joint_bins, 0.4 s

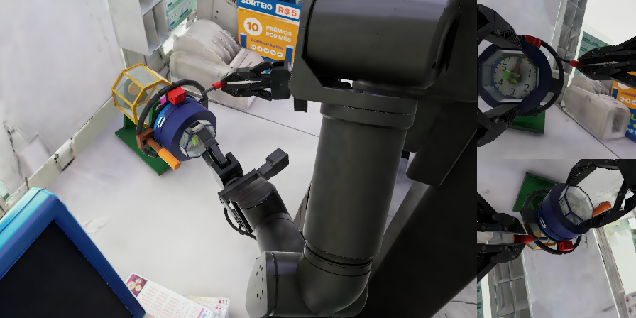R joints -21 -55 93 -126 22 51 -46, 341 -99 200, 93 35 -14, 21 -16 96, 16. L joints 4 36 -56 -92 -55 14 40, 353 40 141, 87 -50 3, -7 -18 -98, 92. Camera -21 596 847, 27 -58 -77, -90 -43 0

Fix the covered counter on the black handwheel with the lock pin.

117 138 129 120 132 144 146 0 128 128 128 128 128 128 128 200
